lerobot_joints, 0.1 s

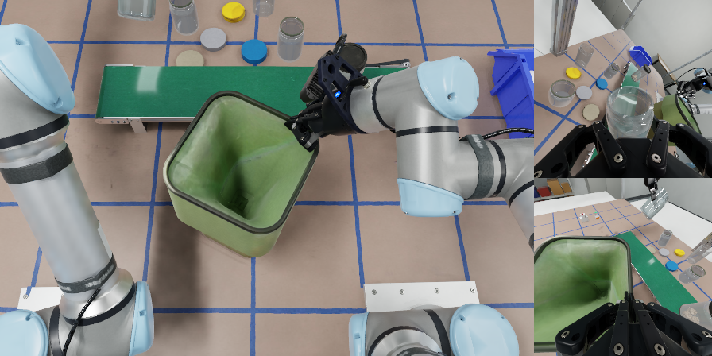R joints 93 -112 131 -131 -58 -53, 374 -76 274, 29 54 -79, 88 -47 0, 6. L joints -74 -131 -49 -125 46 85, 703 237 268, -25 -78 -57, -71 -25 66, 76. Camera 0 -5 926, 38 -3 -93, -2 -100 3
{"right_j1.pos": 93.4, "right_j2.pos": -112.4, "right_j3.pos": 131.5, "right_j4.pos": -131.0, "right_j5.pos": -57.6, "right_j6.pos": -53.5, "right_grip.pos": 7, "left_j1.pos": -74.3, "left_j2.pos": -131.5, "left_j3.pos": -49.4, "left_j4.pos": -125.3, "left_j5.pos": 45.8, "left_j6.pos": 84.8, "left_grip.pos": 86}

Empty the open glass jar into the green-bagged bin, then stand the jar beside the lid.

{"right_j1.pos": 93.4, "right_j2.pos": -112.4, "right_j3.pos": 131.5, "right_j4.pos": -131.0, "right_j5.pos": -57.6, "right_j6.pos": -53.5, "right_grip.pos": 0, "left_j1.pos": -73.6, "left_j2.pos": -133.1, "left_j3.pos": -47.1, "left_j4.pos": -125.0, "left_j5.pos": 46.2, "left_j6.pos": 88.1, "left_grip.pos": 40}
